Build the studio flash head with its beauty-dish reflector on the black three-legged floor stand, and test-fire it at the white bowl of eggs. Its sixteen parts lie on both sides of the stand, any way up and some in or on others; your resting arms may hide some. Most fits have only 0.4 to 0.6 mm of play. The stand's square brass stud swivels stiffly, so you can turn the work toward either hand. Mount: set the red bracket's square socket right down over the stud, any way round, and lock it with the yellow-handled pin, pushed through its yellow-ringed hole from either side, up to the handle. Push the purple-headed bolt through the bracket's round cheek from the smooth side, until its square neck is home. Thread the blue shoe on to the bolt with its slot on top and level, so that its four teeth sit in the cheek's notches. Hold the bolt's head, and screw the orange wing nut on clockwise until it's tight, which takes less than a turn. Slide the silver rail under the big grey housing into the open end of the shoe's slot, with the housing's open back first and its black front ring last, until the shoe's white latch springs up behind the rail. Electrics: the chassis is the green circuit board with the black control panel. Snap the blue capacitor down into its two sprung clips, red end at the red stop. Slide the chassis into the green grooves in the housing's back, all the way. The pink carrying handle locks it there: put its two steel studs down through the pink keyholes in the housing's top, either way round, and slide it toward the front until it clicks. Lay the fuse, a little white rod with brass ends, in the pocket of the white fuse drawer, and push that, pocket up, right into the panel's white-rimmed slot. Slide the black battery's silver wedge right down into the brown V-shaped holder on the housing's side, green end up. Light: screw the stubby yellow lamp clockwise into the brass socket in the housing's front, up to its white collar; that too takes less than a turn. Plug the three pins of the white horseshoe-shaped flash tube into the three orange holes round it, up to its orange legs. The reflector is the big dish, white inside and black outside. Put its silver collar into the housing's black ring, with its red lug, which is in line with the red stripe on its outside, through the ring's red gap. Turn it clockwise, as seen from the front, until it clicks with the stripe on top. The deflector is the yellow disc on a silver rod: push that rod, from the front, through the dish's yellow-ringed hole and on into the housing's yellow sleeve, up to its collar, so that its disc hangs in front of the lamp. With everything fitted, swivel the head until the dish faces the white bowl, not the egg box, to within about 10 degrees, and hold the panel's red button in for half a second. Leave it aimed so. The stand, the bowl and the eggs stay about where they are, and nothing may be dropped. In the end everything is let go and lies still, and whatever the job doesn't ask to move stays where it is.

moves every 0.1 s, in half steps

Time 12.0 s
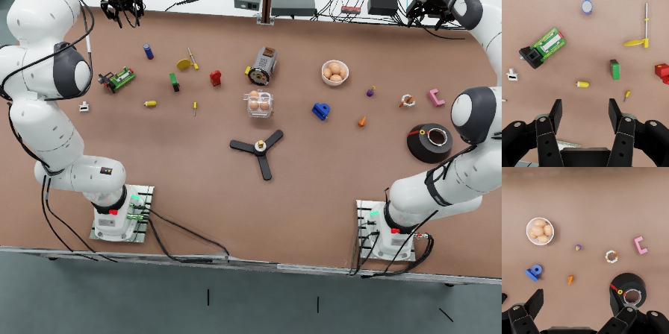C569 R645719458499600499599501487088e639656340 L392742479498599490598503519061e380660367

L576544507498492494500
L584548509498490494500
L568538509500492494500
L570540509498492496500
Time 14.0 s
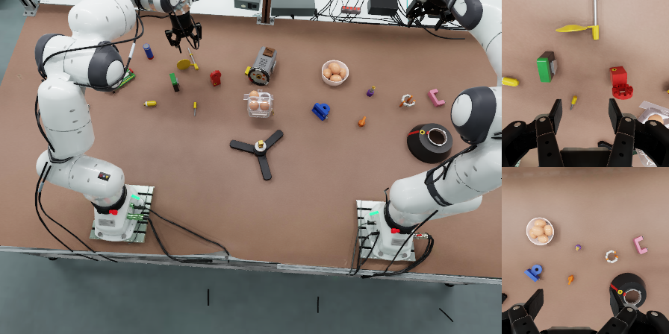C569 R645719458499600499599501487088e639656340 L439776481505598483595501532061e394675385

L577546513496488494500
L579550513496488494500
L583558513496488494500
L585564511496488494500
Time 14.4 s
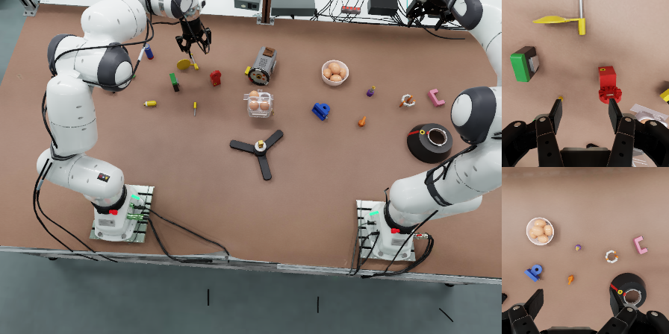C569 R645719458499600499599501487088e639656340 L449784481507598481593501536061e397680389

L567548511496490494500
L558548510496490494500
L552544508496488494500
L542532508498490496500
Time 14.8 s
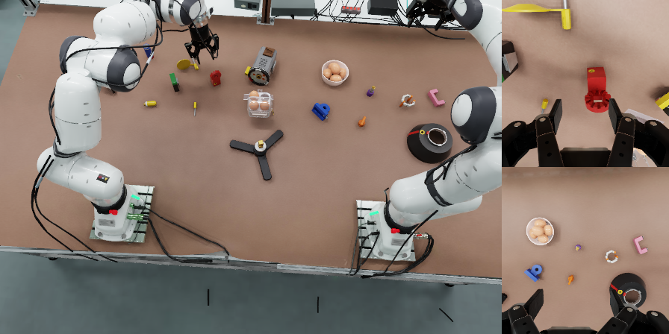C569 R645719458499600499599501487088e639656340 L455792481508597479592501539061e400686393

L538532506498490496500
L536530505498490496500
L532526505498490494500
L528524503498492494500
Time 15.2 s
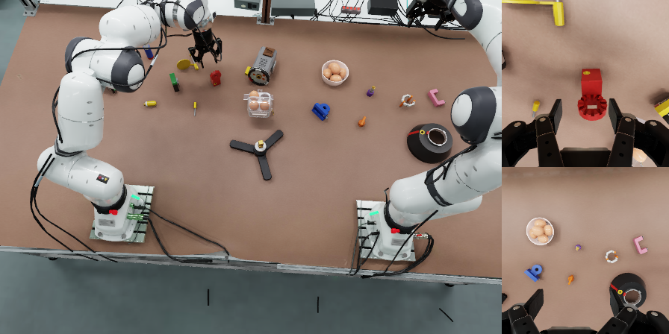C569 R645719458499600499599501487088e639656340 L458797480509597478591501542061e402688394

L524522503498492494500
L522518503498494496500
L520514503498494496500
L520512503500494496500
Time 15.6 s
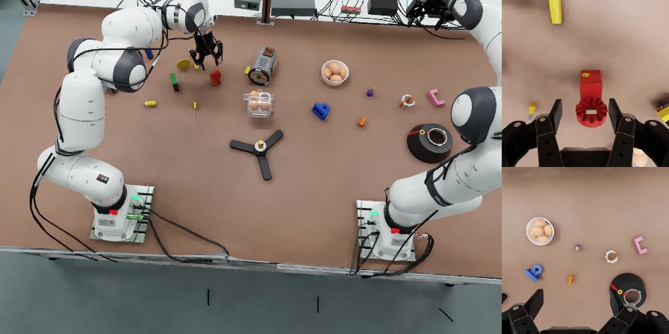C569 R645719458499600499599501487088e639656340 L459801479510597477590501543061e402690395

L520512503500494496500
L520514501500496496500
L520512499
L520508501
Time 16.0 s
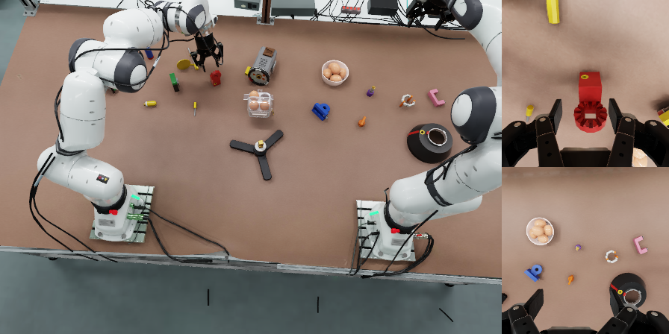C569 R645719458499600499599501487088e639656340 L459803479510597476590501543061e403691396

L518504501
L516500503
L516498503
L516496503
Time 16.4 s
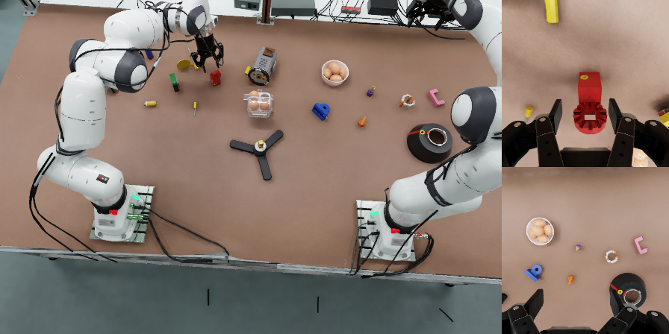C569 R645719458499600499599501487088e639656340 L459804479510597476590501543061e403691396

L516496503
L514498503
L510498504
L506500502
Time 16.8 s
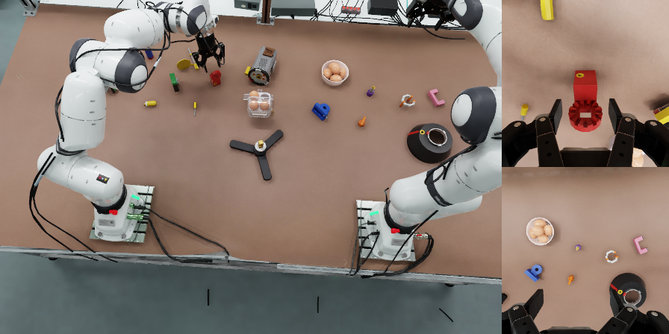C569 R645719458499600499599501487088e639656340 L461803479512597477590500544061e403691396

hold
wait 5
L500514496
L502532494
L504544490
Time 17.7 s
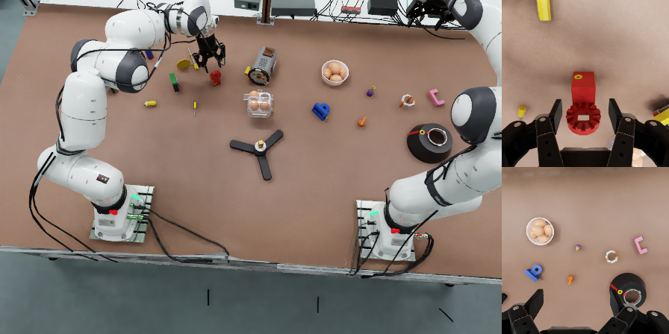C569 R645719458499600499599501487088e639656340 L462805480512597477590500545061e403693397

L503548486
L503542486
L501526486
L500518488
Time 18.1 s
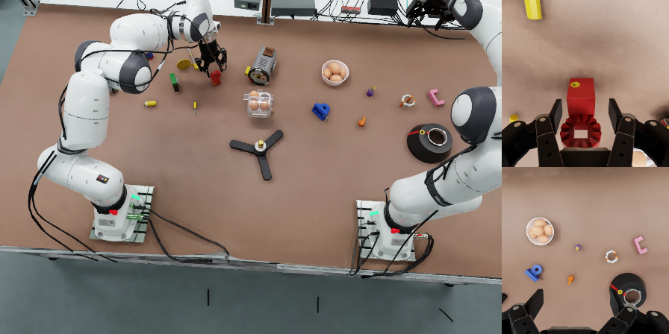C569 R645719458499600499599501487088e639656340 L463812479512597477589500545061e404695398

L498514488
L498514488
L497518486
L497520486
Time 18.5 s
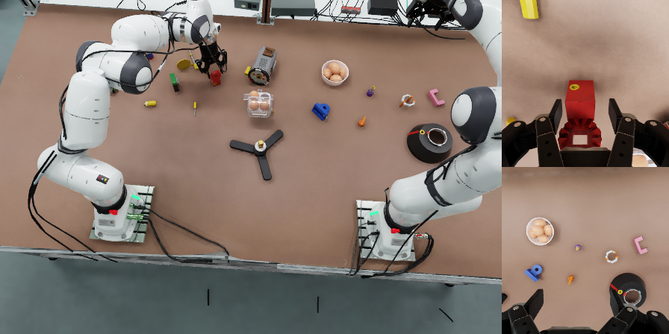C569 R645719458499600499599501487088e639656340 L463814479512597477589500545061e405696398

L497518486
L497512486
L496504488
L496500490
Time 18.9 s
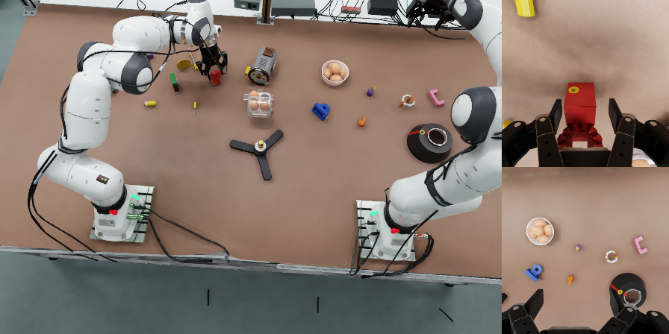C569 R645719458499600499599501487088e639656340 L463816478512597477589500545061e405697398

L496498490
L496498490
L496498490
L496496490
L496494492
L496492494
